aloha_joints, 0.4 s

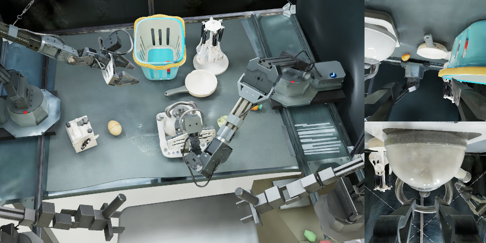R joints 44 52 -27 -65 120 125, -166 -52 128, 99 12 -13, -12 99 -2, 28. L joints 0 -19 57 -18 -7 10, 17 91 158, 4 -85 -53, 99 12 -11, 63. Camera -985 67 1247, 58 -8 -81, -14 -99 0
[0.008, -0.328, 0.993, -0.318, -0.130, 0.172, 0.99, 0.766, 0.910, -0.478, -1.128, 2.092, 2.175, 0.44]

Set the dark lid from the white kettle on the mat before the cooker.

[0.008, -0.328, 0.993, -0.318, -0.130, 0.172, 0.99, 0.758, 0.894, -0.492, -1.133, 2.107, 2.168, 0.44]
